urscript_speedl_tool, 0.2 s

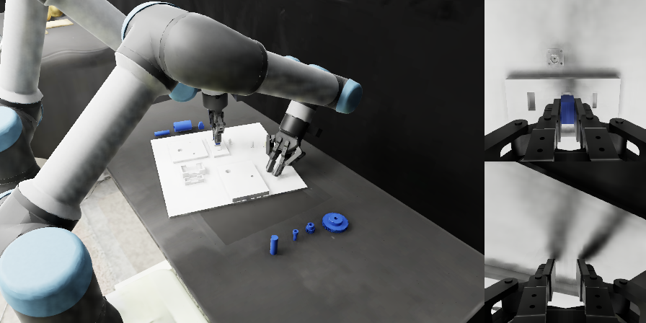R 93 631 866, -41 82 -40, 69 0 -72, 20. L -79 609 1008, 1 100 1, 31 0 -95, 11. Camera 660, 0 57 82, 100 0 0

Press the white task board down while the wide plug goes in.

speedl(in_tool([0.000, 0.000, 0.000, 0.00, 0.00, 0.00]), a=5) # right
rq_move(194) # right
speedl(in_tool([-0.001, -0.003, 0.005, 0.00, 0.00, 0.00]), a=5) # left
rq_move(255) # left
